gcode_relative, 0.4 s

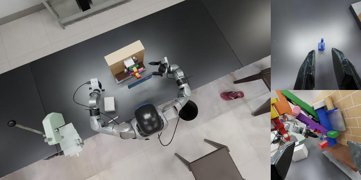R 320 -174 181, 40 90 18, 87 -30 -40, 82. L 400 206 73, 68 -19 -71, -27 -96 -1, 23. Camera 17 69 1189, 20 -8 -98, -41 -91 -1

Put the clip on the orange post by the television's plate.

T1 G91 G1 X0.0 Y0.0 Z0.0 A0.0 B0.0 C0.0 S82.0
T2 G91 G1 X4.2 Y-0.8 Z-8.0 A-0.2 B-0.3 C-0.4 S31.8
